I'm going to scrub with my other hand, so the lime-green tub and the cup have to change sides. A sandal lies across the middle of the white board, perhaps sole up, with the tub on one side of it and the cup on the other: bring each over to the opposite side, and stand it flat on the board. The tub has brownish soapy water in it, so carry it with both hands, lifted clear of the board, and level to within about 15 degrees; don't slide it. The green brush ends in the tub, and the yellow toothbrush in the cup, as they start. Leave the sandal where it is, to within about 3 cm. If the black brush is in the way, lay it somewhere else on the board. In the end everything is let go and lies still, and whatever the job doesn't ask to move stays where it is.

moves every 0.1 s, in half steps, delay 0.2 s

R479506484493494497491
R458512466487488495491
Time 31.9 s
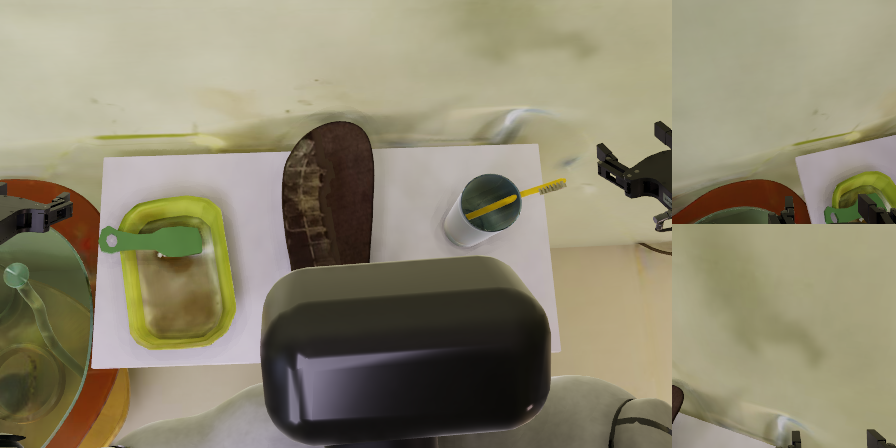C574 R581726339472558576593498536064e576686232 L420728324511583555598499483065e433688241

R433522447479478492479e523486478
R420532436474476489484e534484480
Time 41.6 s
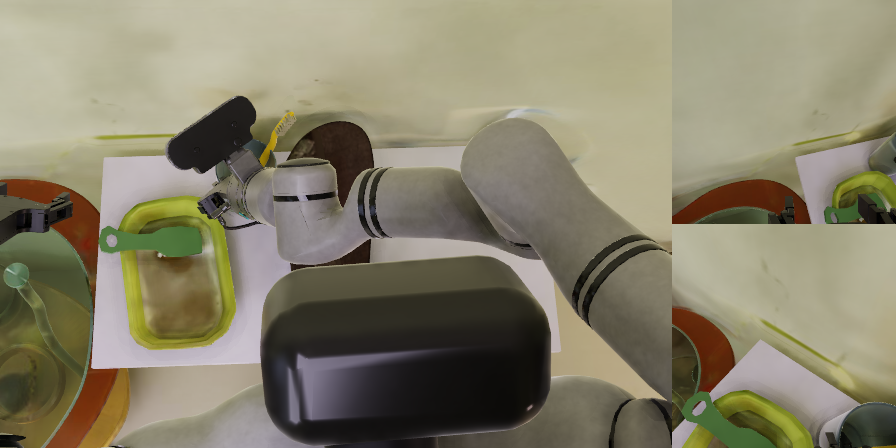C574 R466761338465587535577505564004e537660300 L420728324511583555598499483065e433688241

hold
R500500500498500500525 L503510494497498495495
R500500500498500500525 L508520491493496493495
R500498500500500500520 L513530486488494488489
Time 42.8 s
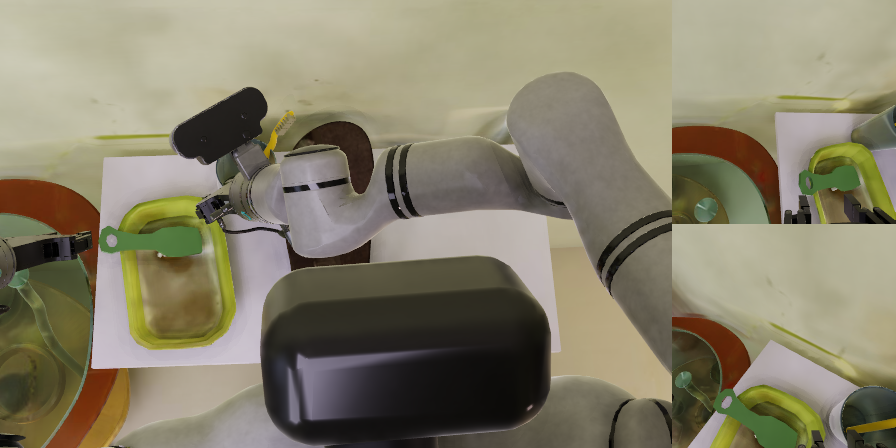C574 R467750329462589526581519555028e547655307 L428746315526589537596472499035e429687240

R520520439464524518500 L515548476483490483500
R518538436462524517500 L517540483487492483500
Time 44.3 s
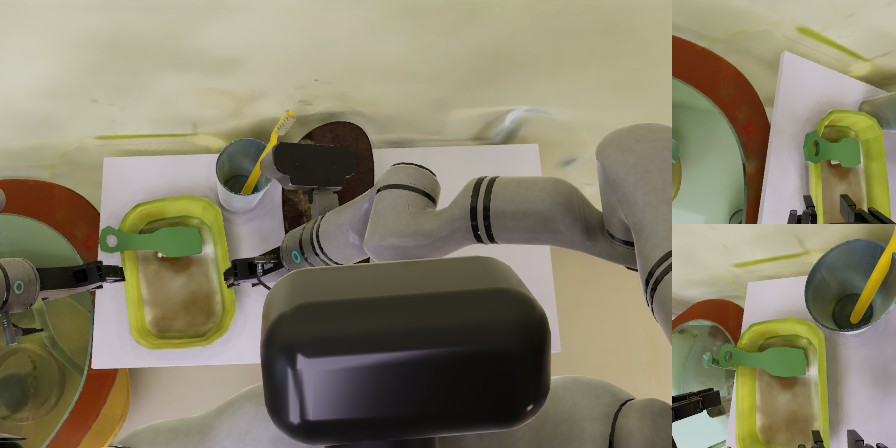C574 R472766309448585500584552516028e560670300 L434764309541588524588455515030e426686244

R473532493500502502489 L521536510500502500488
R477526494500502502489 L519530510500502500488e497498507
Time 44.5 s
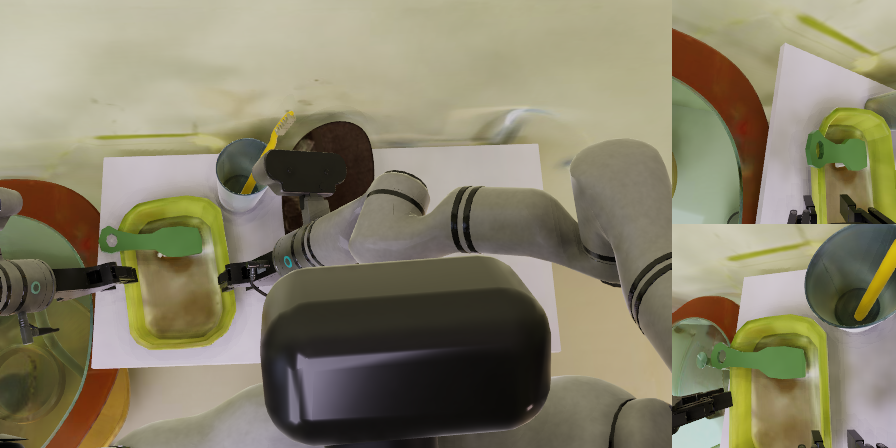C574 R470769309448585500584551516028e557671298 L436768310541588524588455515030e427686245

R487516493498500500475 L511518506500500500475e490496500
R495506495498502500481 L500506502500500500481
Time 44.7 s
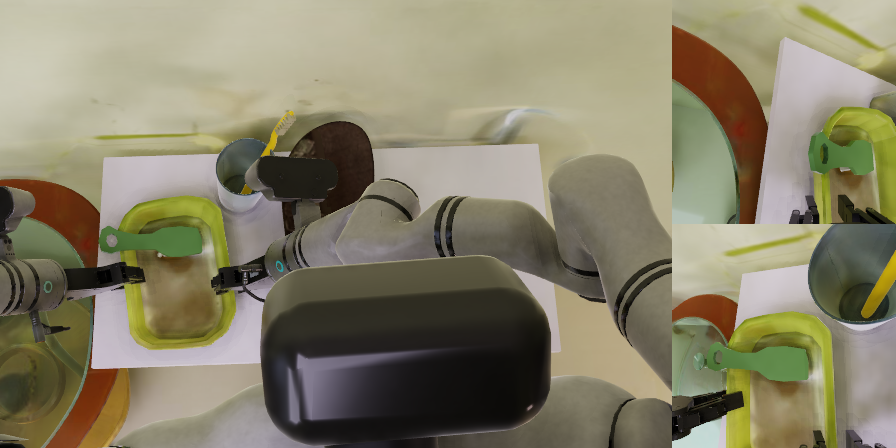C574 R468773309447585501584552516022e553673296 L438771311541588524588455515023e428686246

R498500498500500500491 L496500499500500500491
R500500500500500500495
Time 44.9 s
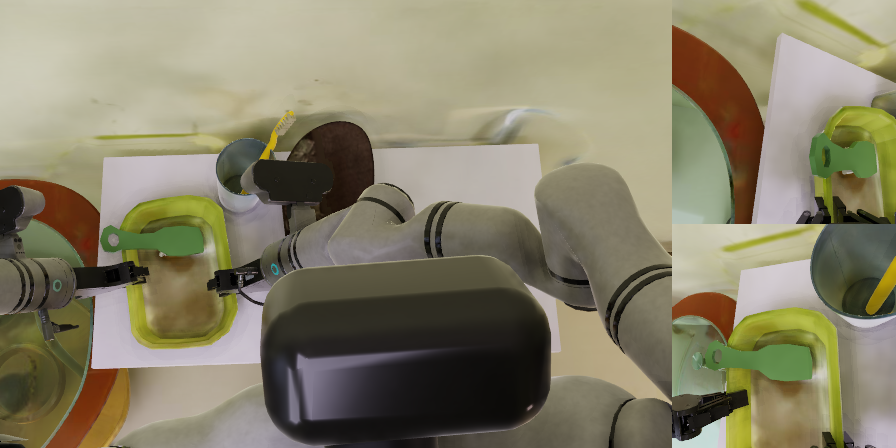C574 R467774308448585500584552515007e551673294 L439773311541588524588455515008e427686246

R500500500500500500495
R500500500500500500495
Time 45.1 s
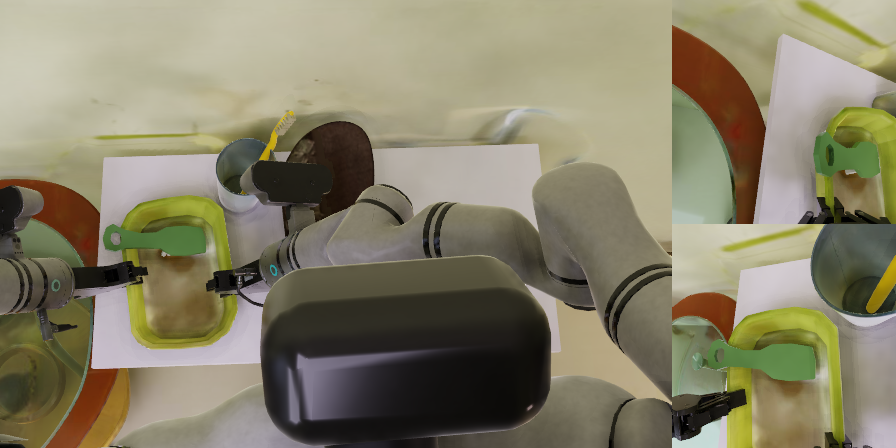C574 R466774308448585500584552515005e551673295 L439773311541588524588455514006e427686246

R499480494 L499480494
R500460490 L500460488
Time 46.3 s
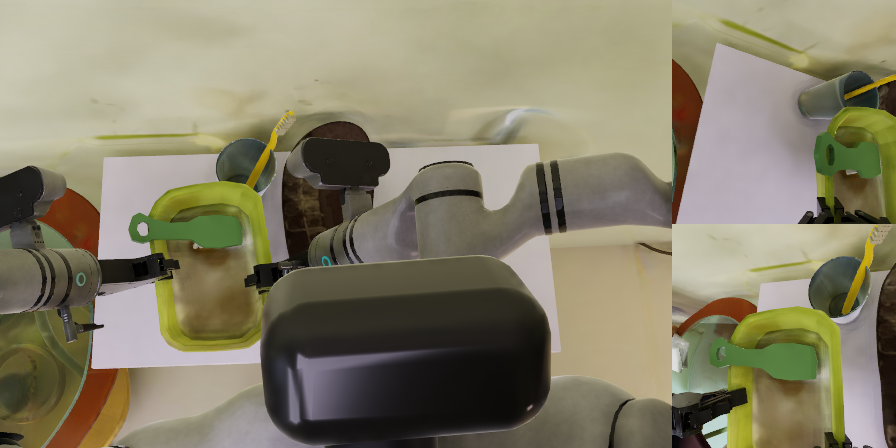C574 R484746304448585500584552516006e577661306 L456746307541588523588455515006e430687238

R614500534e598472466 L612498531
R614502532 L614498534
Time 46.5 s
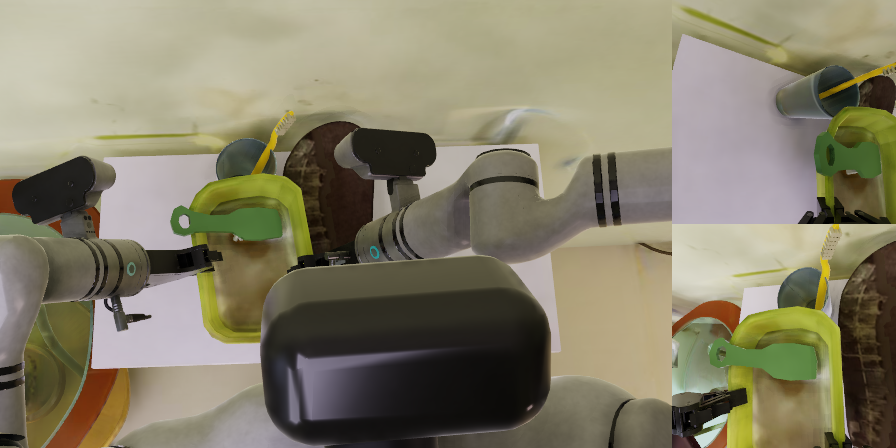C574 R495747306448585500584552517006e587658304 L467746309541588523588455516006e434688240

R614502534 L613498536
R615502536 L613498538e526500554
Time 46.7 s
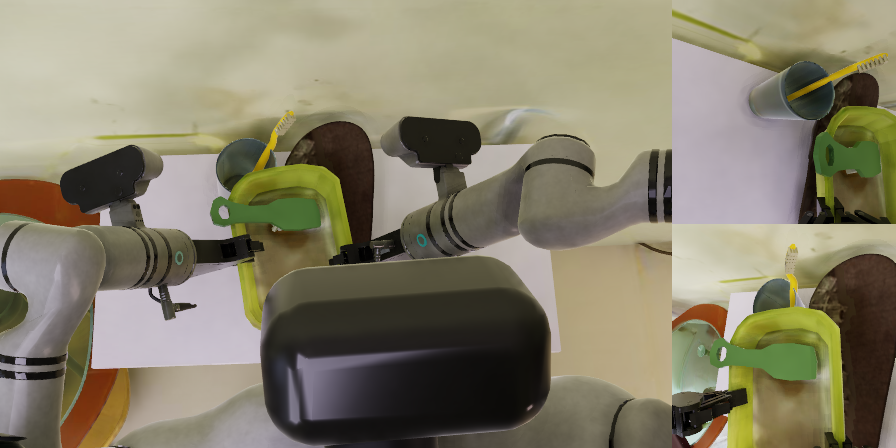C574 R506747309448585500584552518006e597655301 L478746312541588523588455516006e438689244

R615504538e565480449 L615498540e505492568
R613504536498506500495e556498441 L612498542
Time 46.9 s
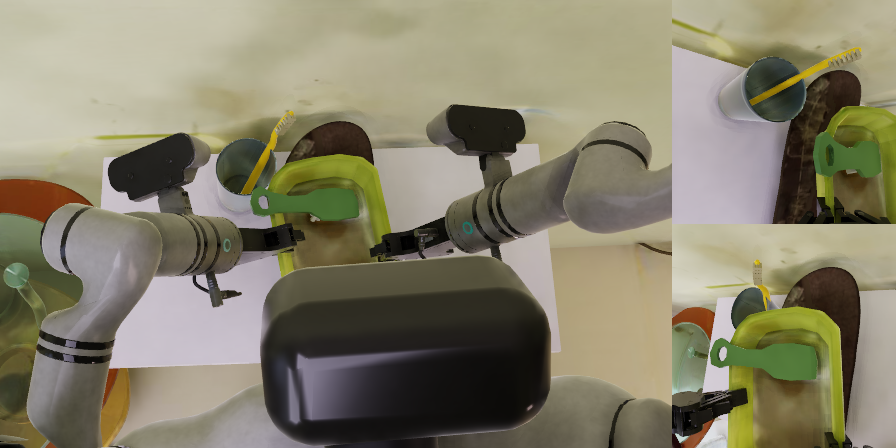C574 R520747313448585500584552518006e605649297 L493746316541588523588455517006e443689250

R612504533496506501495 L611498539
R612504531496506501495 L613498538
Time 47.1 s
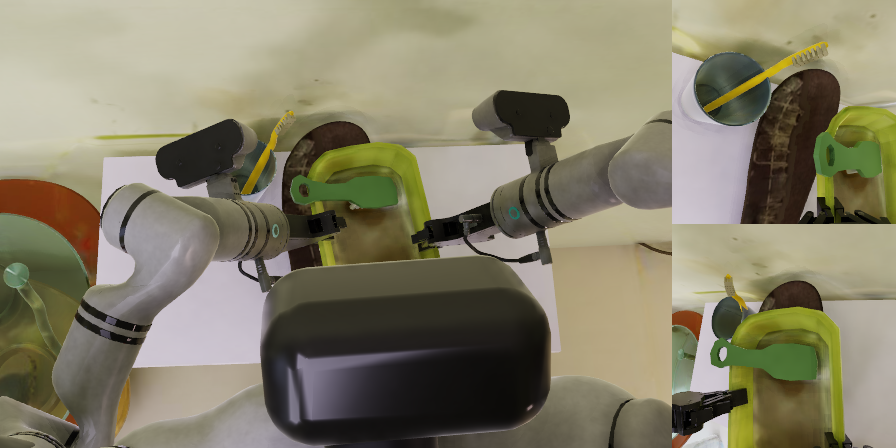C574 R528747317448585500584551519006e609648294 L501747319541588523588455517006e444689256

R604520530496508499495 L603514536e523462594
R595536524496506499495 L596530532
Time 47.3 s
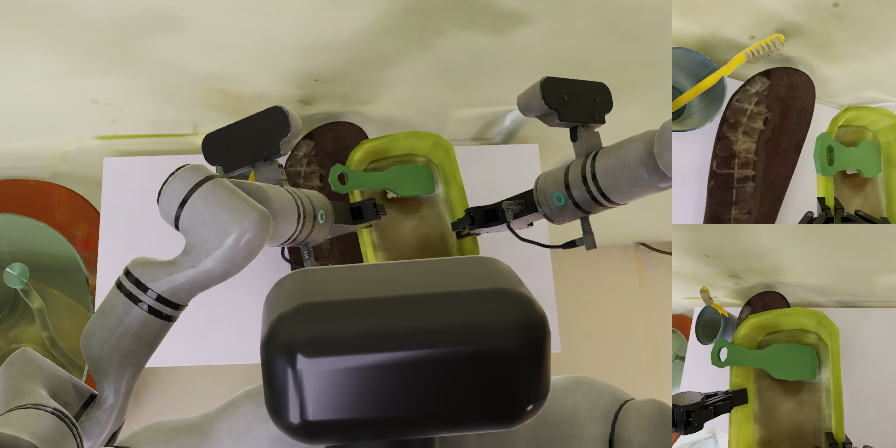C574 R539747320447585500583552519006e613648289 L512747323541588523588455517006e446687264

R562562516 L563554524
R537580509 L540570516
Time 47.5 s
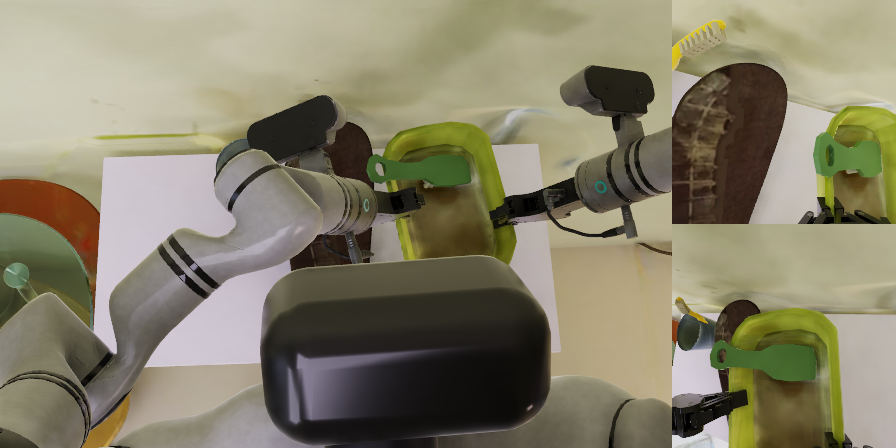C574 R550750324448585500584552518006e615650286 L522749326541588523588455517006e448683273

R514588499 L517582507
R504588499 L507580507
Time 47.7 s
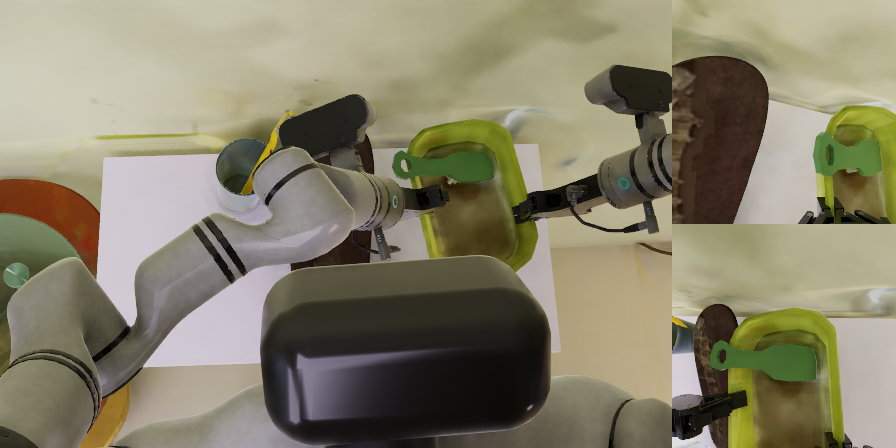C574 R556756326447585500584552517006e613655285 L528756328541588524588454515006e451680278

R499574496 L501566504
R498558498 L501552506
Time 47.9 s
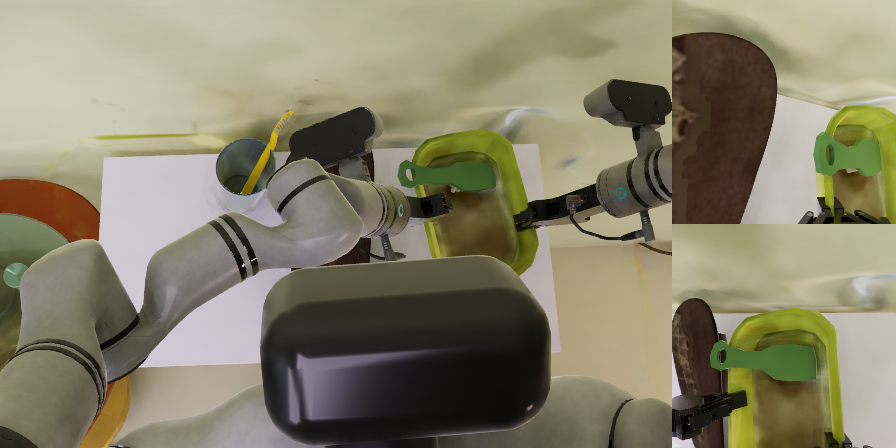C574 R557765326447585500584552517006e608661285 L530764328541588523588455515006e453678281

R500540498 L503534507
R498528500 L500522508
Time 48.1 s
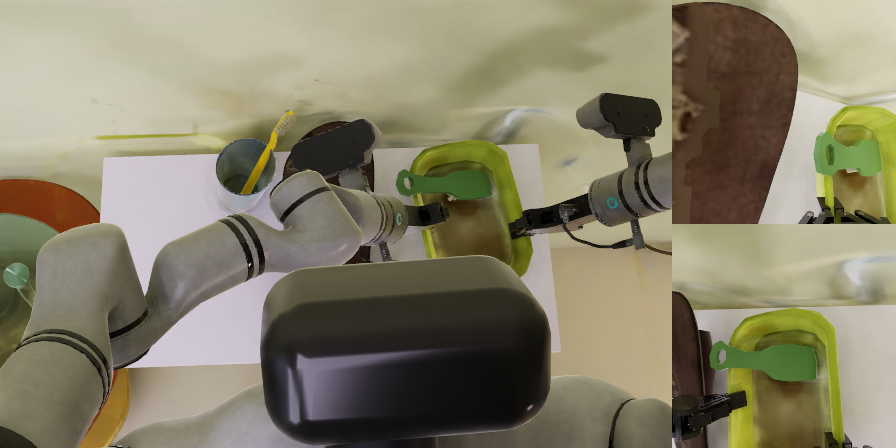C574 R557772326447585500584552516006e602666286 L530771328541588523588455515006e455676283

R498514498 L501510504
R500504498 L501500506
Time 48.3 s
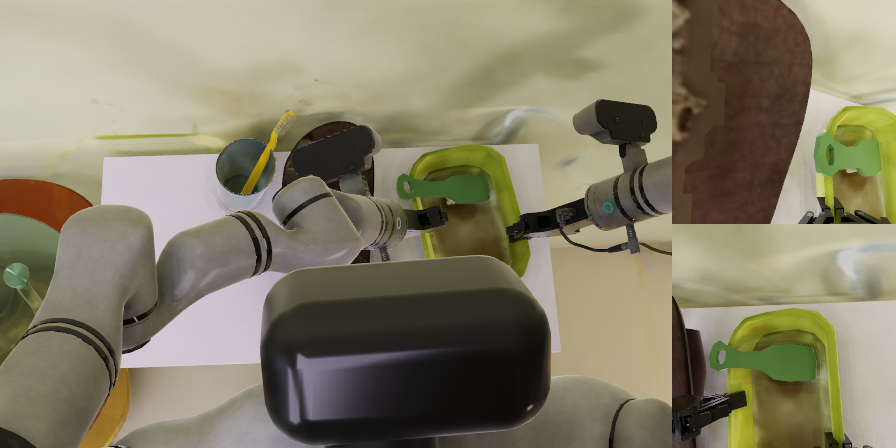C574 R557775326447585500584552516005e599669287 L530775328541588523588455515006e458673286

L503498505
L503498505
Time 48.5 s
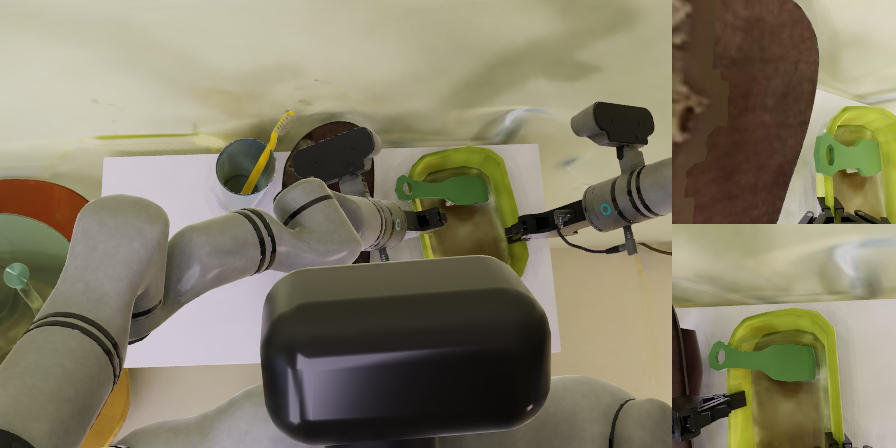C574 R557776326447585500584552516005e597670288 L529776328541588523588455515006e459672287

L501498504
L502498502
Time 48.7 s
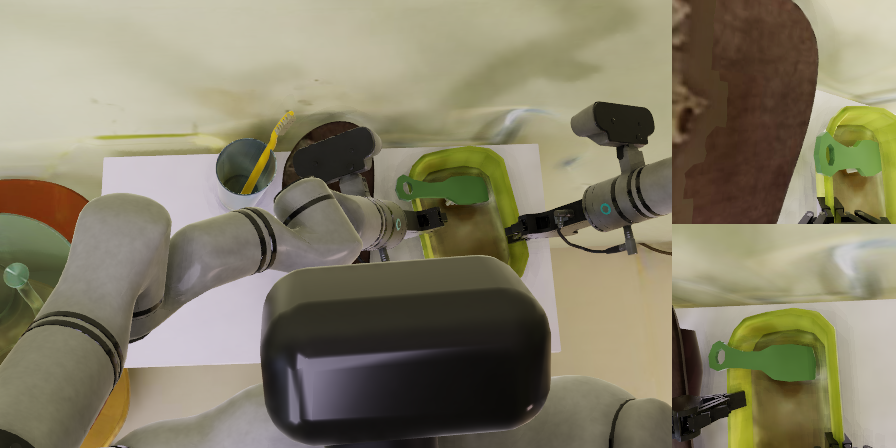C574 R557777326447585500584552516005e597670288 L529776328541588523588455515006e459672288

L502498502
hold
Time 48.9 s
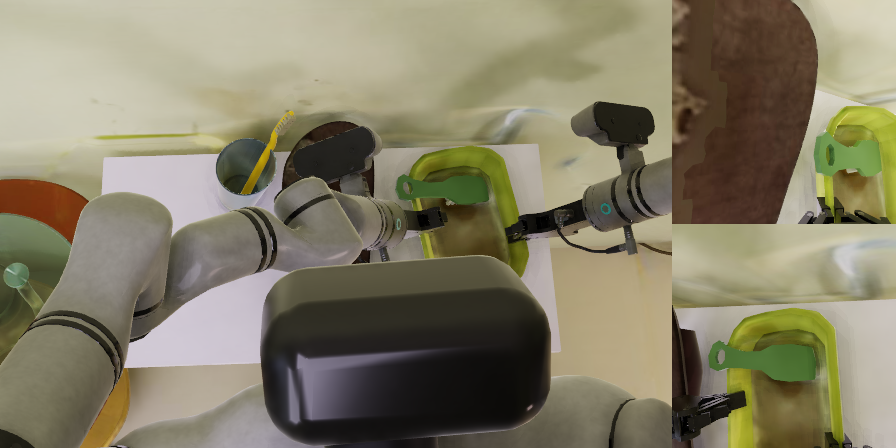C574 R557776326447585501584552516005e597670288 L529776328541588524588455515006e459672288

hold
R500500498500500500524 L500498502500500500525
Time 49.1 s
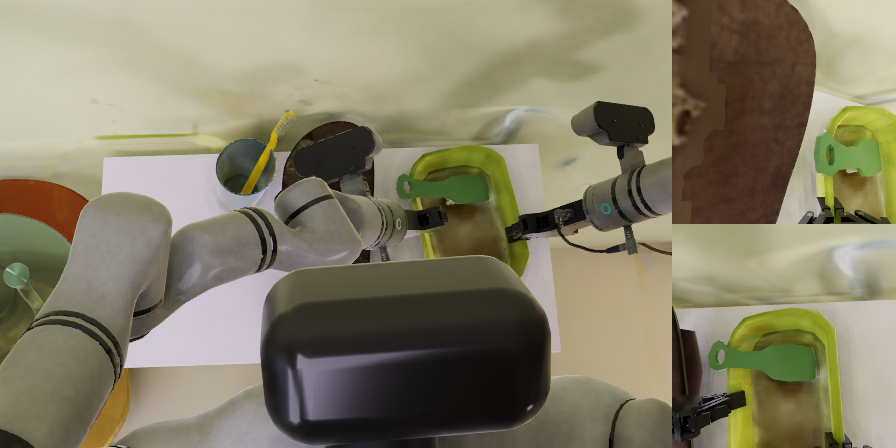C574 R557776326447585501584552516005e597670288 L529776328541588524588455515006e459672288

R498500498500500500524 L500498502500500500525
R500500500500500500519 L500500498500500500519
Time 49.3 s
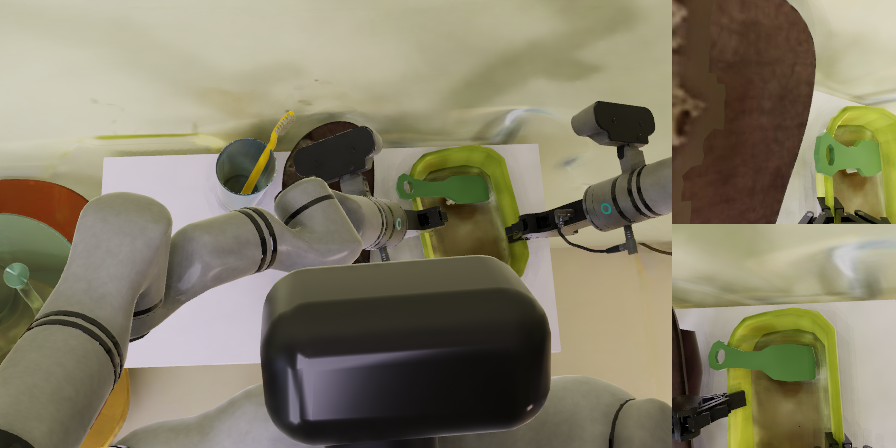C574 R557776326447585500584552516009e597670288 L530775329541588524588455515009e459672288

R502500502500500500505 L501500496
R518474503 L486474489
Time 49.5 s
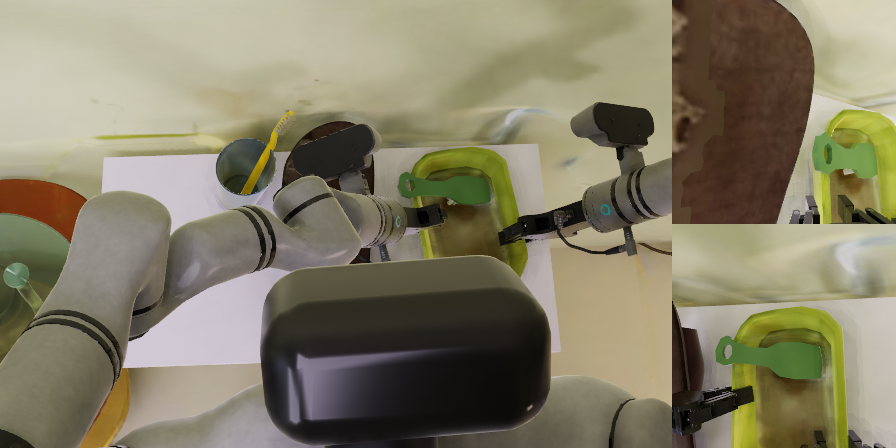C574 R557776325447585500584552515027e597670288 L530775329541588524588455515029e459671288

R528446503 L471448482
R547420501502500498518 L459422492503502505518
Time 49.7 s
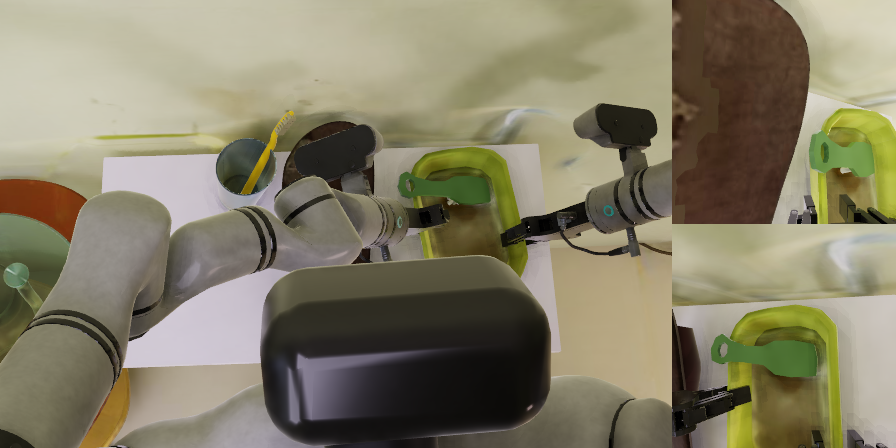C574 R558776325447585500584552515028e599669287 L530774328542588524587454515029e457671288

R547406499501500496518 L458408498503500505518
R538410501501500496530 L471408501502498502530
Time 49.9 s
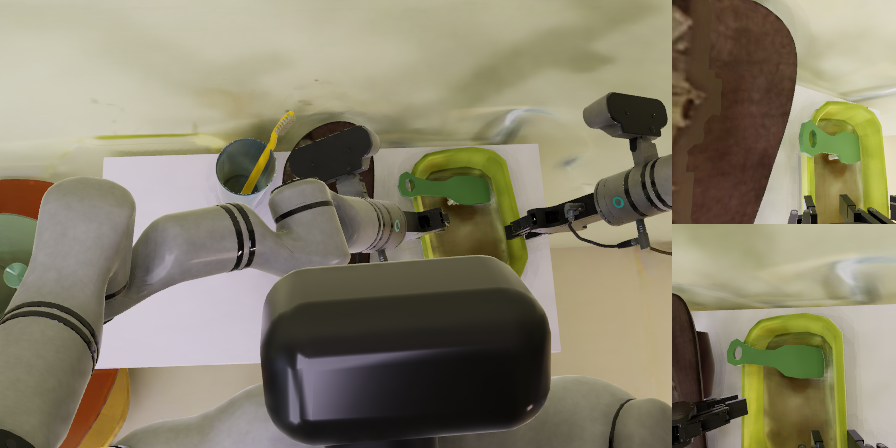C574 R559769326446584500583553515031e604665286 L528767325542588523588454515031e451669291

R532420502501500496521 L473422503502498502520
R518456499500500498513 L485456503502500500512
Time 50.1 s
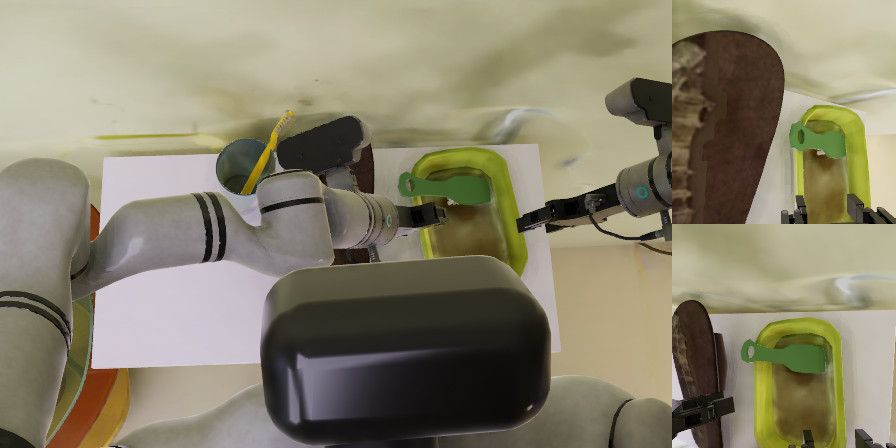C574 R563757326447585500584553515051e613656284 L525755324542588523588455515052e443665294

R509486504 L491486504
R504500501 L496500501
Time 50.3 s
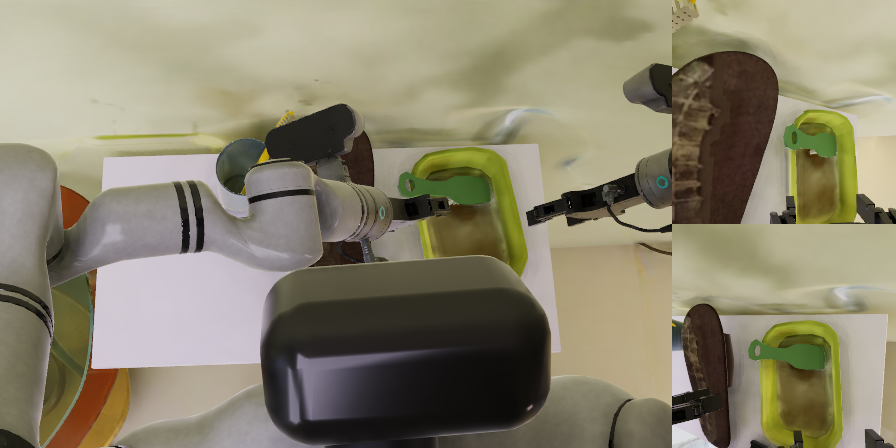C574 R565752325447585500584552516062e615653283 L524751325542588524588454515063e441663295

hold
hold
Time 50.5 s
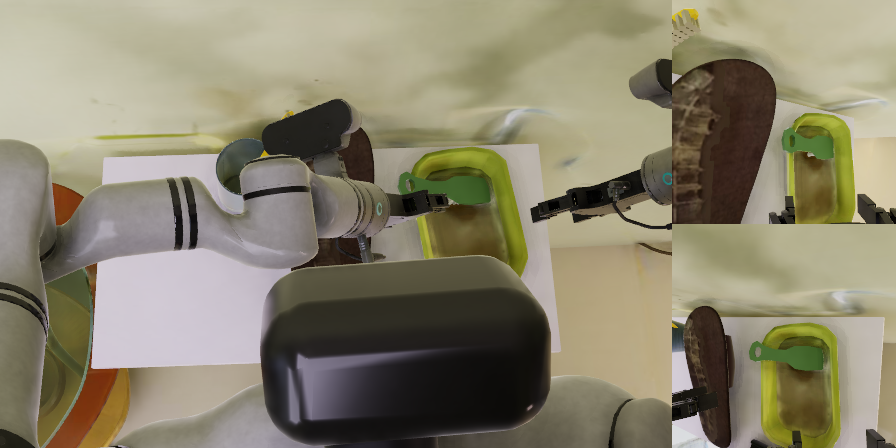C574 R566752326448585500584552516063e616652283 L523750325542588524588454514064e440662295

hold
hold
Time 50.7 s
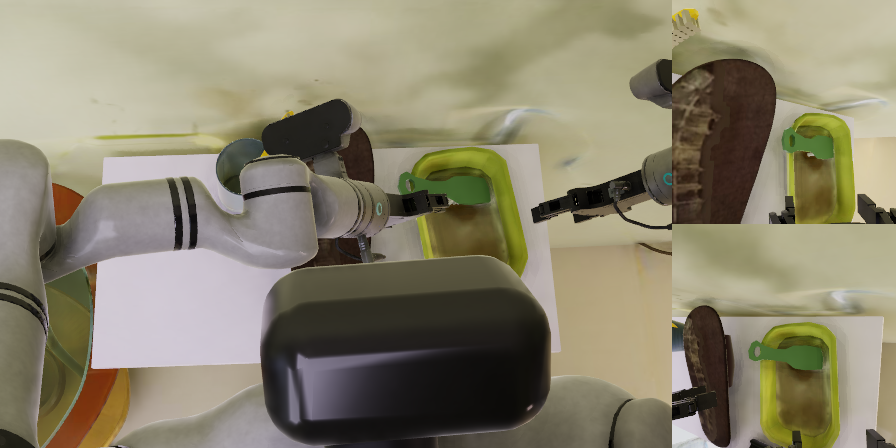C574 R566752326448585500584552516063e616652283 L523750325542588524588454514064e440662295

hold
hold
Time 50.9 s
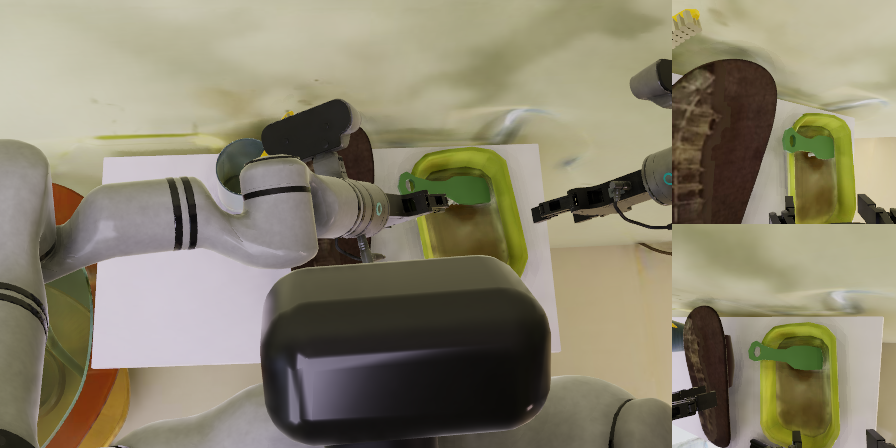C574 R566752326448585500584552516063e616652283 L523750325542588524588454514064e440662295

hold
hold
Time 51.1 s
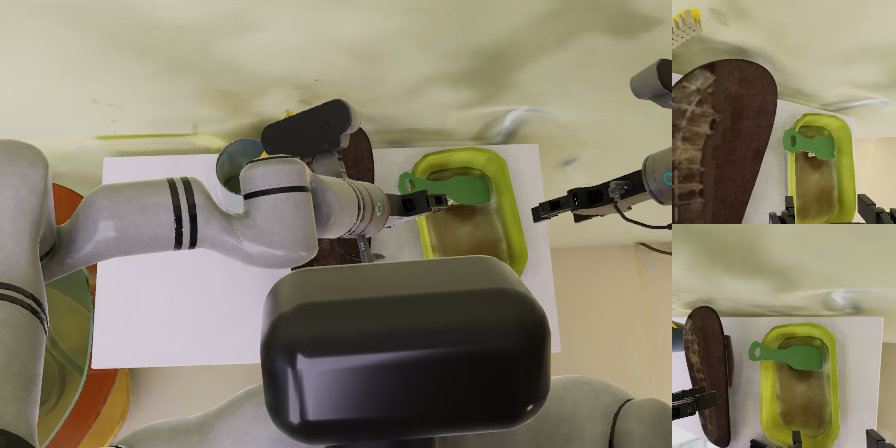C574 R566752326448585500584552516063e616652283 L523750325541588524588455515064e440662295

hold
hold
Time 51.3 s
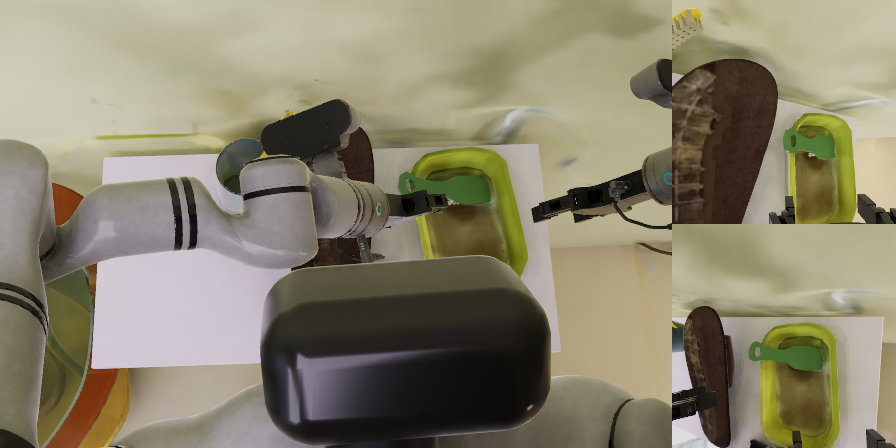C574 R566752326448585500584552516063e616652283 L523750325541588524588455515064e440662295

hold
hold
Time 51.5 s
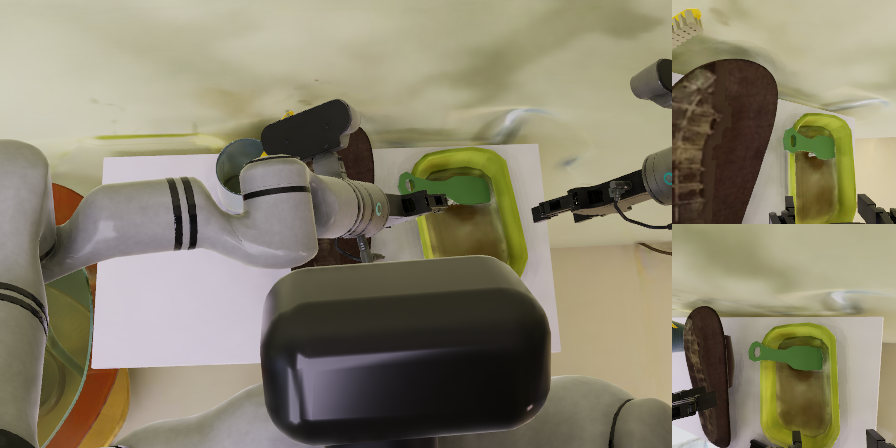C574 R566752326448585500584552515063e616652283 L523750325541588524588455515064e440662295

hold
hold
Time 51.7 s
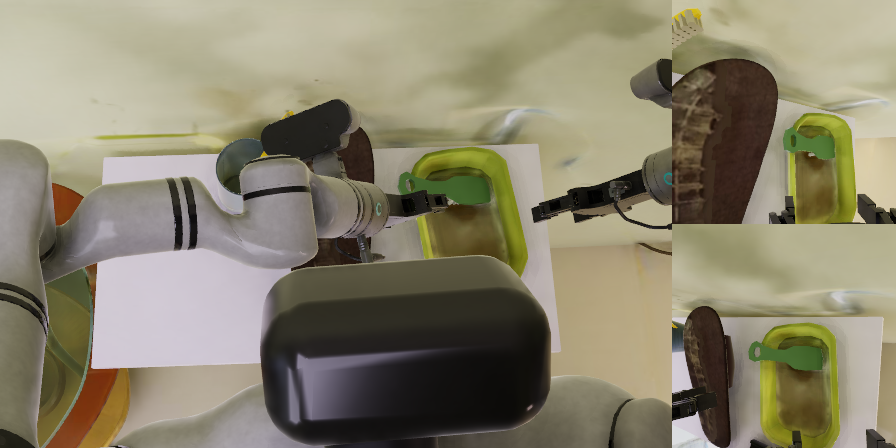C574 R566752326448585500584552515063e616652283 L523750325541588524588455515064e440662295

done
